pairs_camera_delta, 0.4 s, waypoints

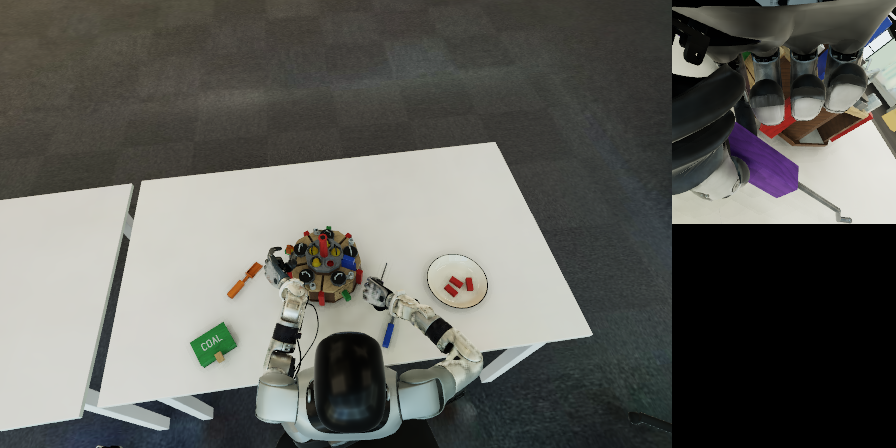R 124 207 1161, 21 0 98, 94 28 -20, 16, tips -11 -82 133, -12 -112 133, 2 -82 86, 16 -84 82, 28 -86 76. L -144 82 1123, 36 -68 64, -93 -31 20, 31, tips 15 75 136, 12 119 134, 17 82 84, 30 83 78, 44 87 71. Camera 1121, -2 -56 -83

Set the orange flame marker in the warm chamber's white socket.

R: position x=+6 y=+10 z=+18 rotation rx=+0.3 ry=+0.5 rz=+0.1 grip=-16 thumb thumb_x=+0 thumb_y=+1 thumb_z=+0 index index_x=+0 index_y=+1 index_z=+0 middle middle_x=+0 middle_y=+0 middle_z=+0 ring ring_x=+0 ring_y=+0 ring_z=+0 | L: position x=+0 y=+0 z=+0 rotation rx=+0.0 ry=+0.0 rz=+0.0 grip=+4 thumb thumb_x=+0 thumb_y=+0 thumb_z=+0 ring ring_x=+0 ring_y=+0 ring_z=+0
